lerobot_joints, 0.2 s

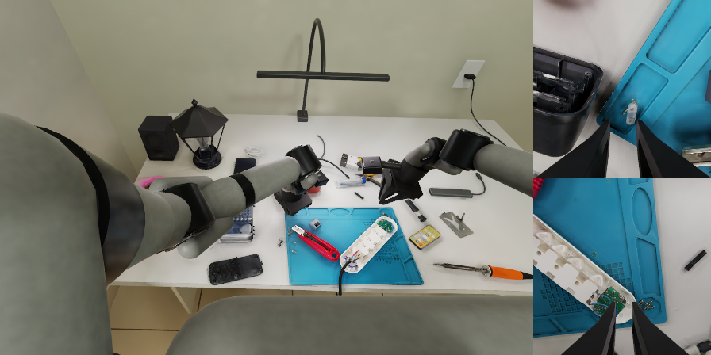R joints -29 60 -39 -105 -5 28 -66, 490 -249 107, 0 26 -97, 99 -14 -4, 13. L joints -33 1 -54 -69 1 71 -26, 517 -15 23, 13 -5 -99, -85 -52 -9, 21. Torso joints 680. Base. Camera 61 60 639, 69 -1 -73, 0 -100 1
{"right_j1.pos": -28.8, "right_j2.pos": 60.1, "right_j3.pos": -38.9, "right_j4.pos": -104.7, "right_j5.pos": -5.2, "right_j6.pos": 28.0, "right_j7.pos": -66.3, "right_grip.pos": 14, "left_j1.pos": -32.5, "left_j2.pos": 1.0, "left_j3.pos": -53.9, "left_j4.pos": -69.3, "left_j5.pos": 0.5, "left_j6.pos": 71.4, "left_j7.pos": -25.6, "left_grip.pos": 24, "t1.pos": 680.0, "forward.pos": 0.0, "left.pos": 0.0, "turn_left.pos": 0.0}

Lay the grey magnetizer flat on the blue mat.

{"right_j1.pos": -28.8, "right_j2.pos": 60.1, "right_j3.pos": -38.9, "right_j4.pos": -104.7, "right_j5.pos": -5.2, "right_j6.pos": 28.0, "right_j7.pos": -66.3, "right_grip.pos": 16, "left_j1.pos": -32.7, "left_j2.pos": 1.0, "left_j3.pos": -54.0, "left_j4.pos": -69.4, "left_j5.pos": 0.5, "left_j6.pos": 71.4, "left_j7.pos": -25.3, "left_grip.pos": 24, "t1.pos": 680.0, "forward.pos": 0.0, "left.pos": 0.0, "turn_left.pos": 0.0}
